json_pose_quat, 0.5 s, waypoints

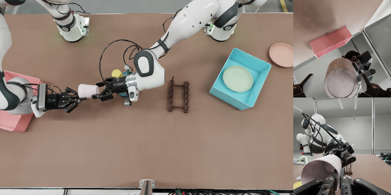R 582 -298 243, -13 99 1, 99 13 0, 6. L 543 -250 241, 13 -97 -21, 88 1 48, 86. Camera 866 22 1032, -34 -2 -94, -1 100 -2
{"right": {"position": [0.582, -0.298, 0.243], "rotation": [0.534, -0.465, -0.529, -0.468], "gripper": 0.006}, "left": {"position": [0.543, -0.250, 0.241], "rotation": [0.561, 0.647, 0.434, -0.280], "gripper": 0.086}}

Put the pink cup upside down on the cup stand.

{"right": {"position": [0.581, -0.298, 0.243], "rotation": [0.533, -0.466, -0.529, -0.467], "gripper": 0.000}, "left": {"position": [0.547, -0.255, 0.237], "rotation": [0.560, 0.653, 0.435, -0.267], "gripper": 0.021}}
